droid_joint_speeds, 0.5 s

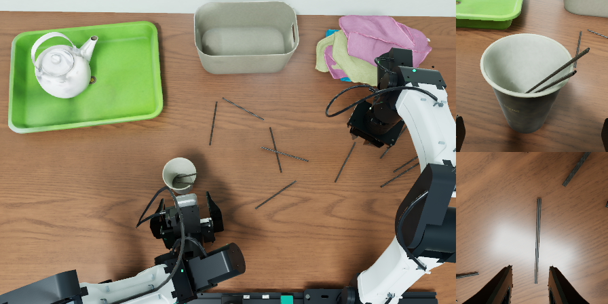R joints -6 112 87 -65 0 24, 361 -293 91, 0 0 -100, -51 -86 0, 23. L joints -71 79 20 -4 -65 -64, 215 102 83, 92 12 -38, 15 -99 4, 91. Camera 44 39 904, 33 -3 -94, -1 -100 3

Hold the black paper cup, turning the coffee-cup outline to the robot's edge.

[0.00, 0.00, 0.00, 0.00, 0.00, 0.00, 0.75, 0.11, 0.31, -0.01, 0.47, -0.10, 0.13, 0.00]
